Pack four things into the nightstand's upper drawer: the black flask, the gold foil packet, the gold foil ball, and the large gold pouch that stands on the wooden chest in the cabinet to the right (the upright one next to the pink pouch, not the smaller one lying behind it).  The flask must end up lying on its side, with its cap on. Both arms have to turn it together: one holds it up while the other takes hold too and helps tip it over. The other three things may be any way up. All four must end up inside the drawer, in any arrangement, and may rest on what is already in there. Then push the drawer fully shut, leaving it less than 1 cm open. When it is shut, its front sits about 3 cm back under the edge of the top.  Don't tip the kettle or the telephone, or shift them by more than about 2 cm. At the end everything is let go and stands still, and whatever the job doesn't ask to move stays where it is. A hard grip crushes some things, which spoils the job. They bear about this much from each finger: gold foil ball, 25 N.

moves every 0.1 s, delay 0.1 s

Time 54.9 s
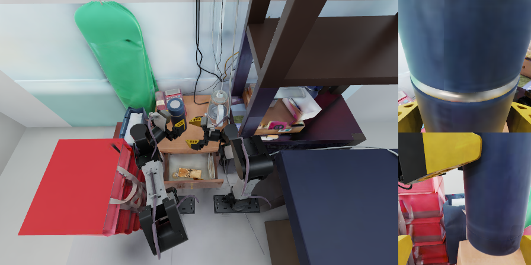C561 R487669346401492512512502599092 L477651353563504578578499437066

L497510492
L497510493
L497510493
L497510493
L497510495
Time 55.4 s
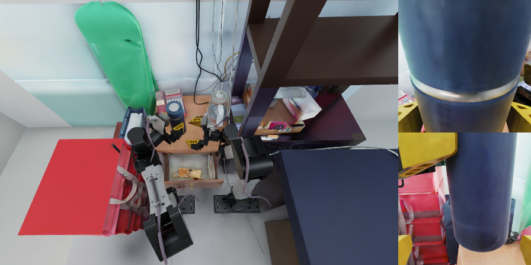C561 R487669346401492512512502599092 L476650349563504578578499437066

L498511498
L498512500
L498512501
L498512502
L498512502
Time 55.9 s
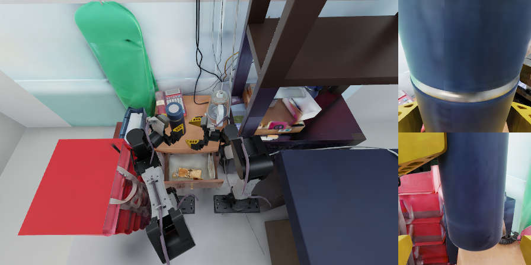C561 R487669346401492512512502599092 L477650348563504577577500436066

L498511502
L498508502
L499504502
hold
hold
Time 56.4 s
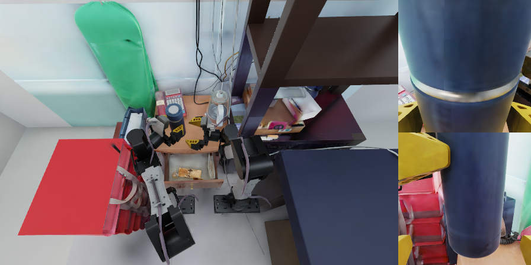C561 R487669346401492512512502599092 L476653349563505577577498437066

hold
hold
R492499502 L500500500500500500490
R483498505
R476498508
R475498512
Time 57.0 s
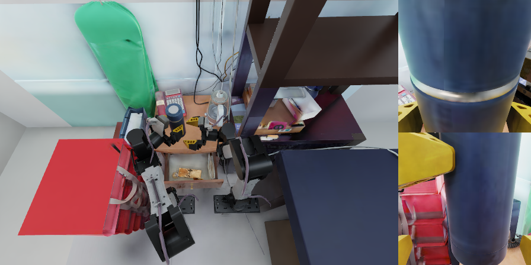C561 R481668345401492508508501600092 L476653349563506577577498437066

R475499515500504500500
R475499516499505500500
R477499515500505500500
R477498514500505501500 L505499497500503499490
R484498511500504501500 L509499495499506498490
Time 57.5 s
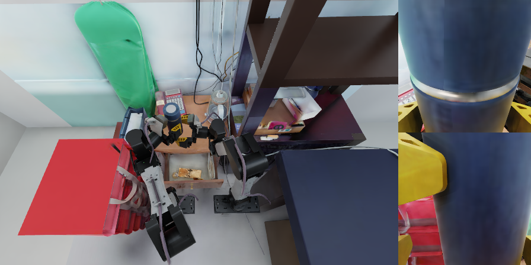C561 R472668348401493509509502600092 L472653351556506582582501443066

R490498509500504501500 L513499493499508498490
R493498507500503500500 L515498491499510497490
R494498506 L516498491499511497490
R495498506500503500493 L516498490499511497490
R495497506500503501493 L517498490499511497490
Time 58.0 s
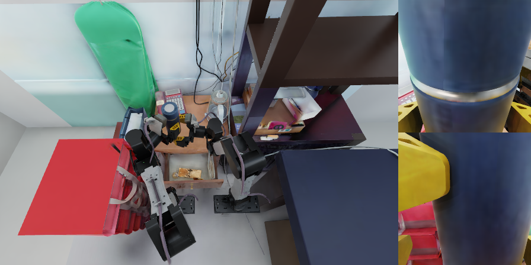C561 R470669349401493511510502599089 L471654351554507584584501445066

R495497505500502501486 L517498490499511497490
R495497503500501500486 L516498490499511497490
R495498500500500500486 L516498490499511497490
R495497498500498500486 L516498490499511497490
R495498496500497500486 L516498490499511497490
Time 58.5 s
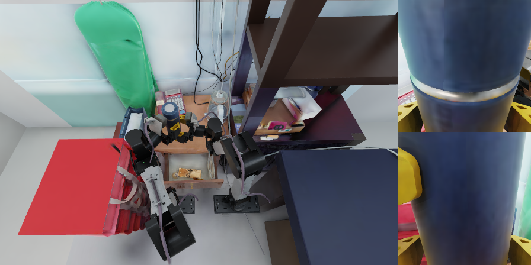C561 R470669352402493516516502599066 L471654351555507583584501445066

R495498495500497500486 L516498491499510497490
R495497495500497500493 L516498491499510497490
R495498495500497500493 L516498490499510497490
R496501492496496499493 L516501490494510495490
R497505489491497497490 L516504490490510494490
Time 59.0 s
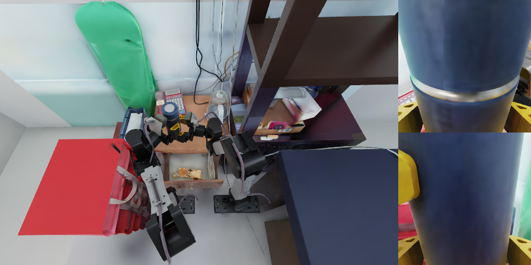C561 R470669352401493515515503599065 L471654351554507584584500446066

R498508485485497496490 L516506489485511492490
R501506483483499496490 L518504488483513490490
R502504483482500495490 L520503488483513489490
R502505482481500495490 L520502488483513488490
R502504482481500495490 L520502488482513487490
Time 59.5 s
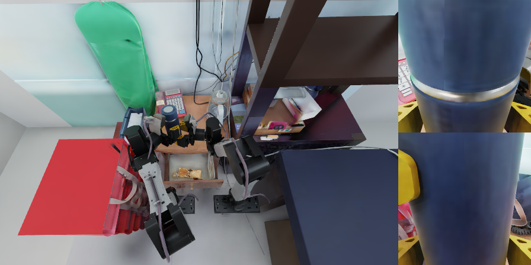C561 R471677347401508512514531594065 L470663350553527580584476452066

R502504483481501495490 L520502489482512486490
R502504483481501495490 L520502490483512485490
R502503483481501495490 L520502490483511485490
R502503484480501495490 L520502490482510484490
R502503484480501495490 L520502491482509484490
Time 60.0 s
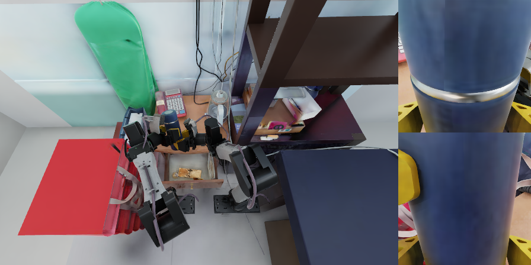C561 R473683340403522508519557580065 L470671348558545568580453463066

R502501486480501495490 L520501492482508483490
R501500488480501495490 L519499493482507483490
R500498489480501496490 L518498495483506482490
R499497490480501496490 L517497496483505482490
R500497490479501495490 L517498495482504482490
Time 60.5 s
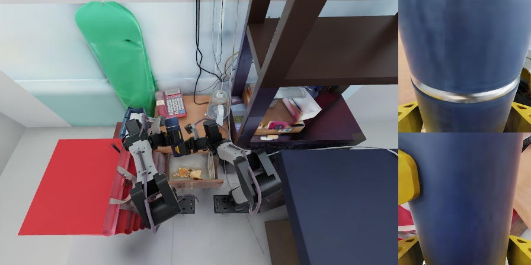C561 R475688334406534500528577558065 L472680345564557551574435480066

R499497490478501496490 L517497496482503481490
R499496491479501496490 L517497496482502481490
R499497491479501496490 L516498496482501482490
R498495495484500498490 L515493498487500483490
R497495496486500500490 L514492499489500485490
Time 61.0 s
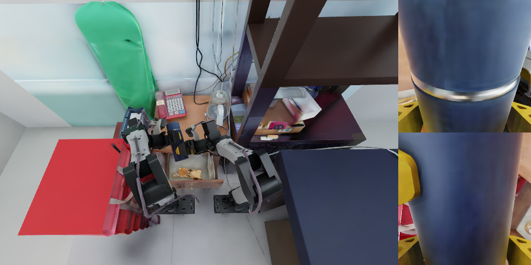C561 R477691329410543491537586534065 L473686343571561534566425498066

R496495496487499500490 L514492499489499485490
R497496495486500500490 L514493498488499485490
R496496495486500500490 L514493498488498485490
R496496495486500501490 L514493499488498486490
R496496495486499501490 L514493499488498486490
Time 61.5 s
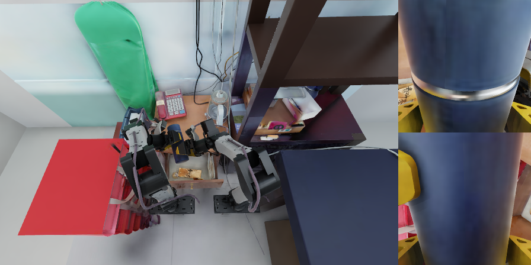C561 R477692328412546485542588522065 L473689342574562526562422508066

R497495495487499501490 L514492499489497486490
R496494497490499502490 L514489500492497487490
R496493498494500504490 L513486501495497488490
R496493498495500504490 L513485501496498489490
R496493498495499504490 L513485501497498489490
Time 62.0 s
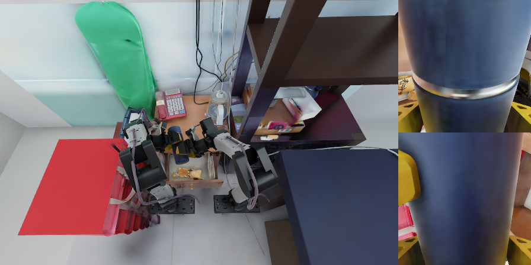C561 R477693327413547482545588515065 L473691341576562522560421514066

R496493498496499504490 L513485501497498489490
R496494498496499504490 L513485501497498489490
R496494498496499504490 L513485501497498489490
R496494498496499504490 L513485501497498489490
R496494498496499504490 L513485501497498489490
R496494498496499504490 L513485501497498489490
R496494498496499504490 L513485501497498489490
R496494498496499504490 L513485501497498489490
R496494498496499504490 L513485501497497489490
R496494498496499504528 L513485501497497489490
R496494498496499504528 L513485501497498489490
R497496498497499503517 L512485501498497489490
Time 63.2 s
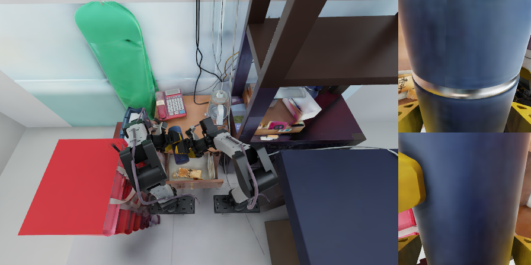C561 R477692327413546481544589514091 L477688340580556519554418518066

R499496498497500503500 L499495505502498497490
R500497498497500503500 L496499504
R500497497498500503500 L496500503
R511494499 L496500503
R523490502 L496501503
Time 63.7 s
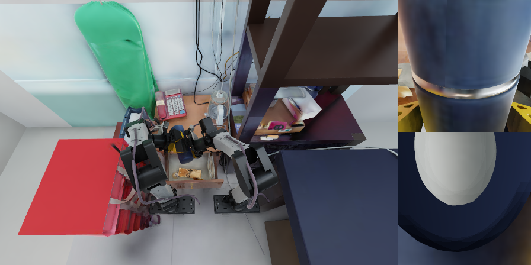C561 R476691327412543480542590511092 L478687341582553521550415520066

R532485506 L497501502
R535479515509499502500 L497503500501501503490
R534482514516496500500 L498504499500501503490
R534487511520494497500 L498504499
R529495504525492491494 L498504498
